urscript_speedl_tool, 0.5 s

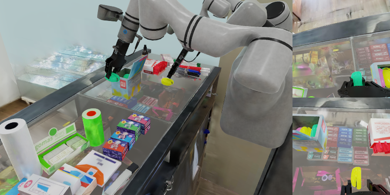R 114 403 886, -39 90 18, 42 0 91, 41. L -129 337 727, -40 92 0, 54 24 81, 24. Camera 463, 0 51 86, 100 0 0

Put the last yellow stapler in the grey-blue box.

speedl(in_tool([0.000, 0.000, 0.000, 0.00, 0.00, 0.00]), a=5) # right
rq_move(83) # right
speedl(in_tool([0.007, 0.022, -0.007, 0.05, -0.01, -0.10]), a=5) # left
rq_move(203) # left
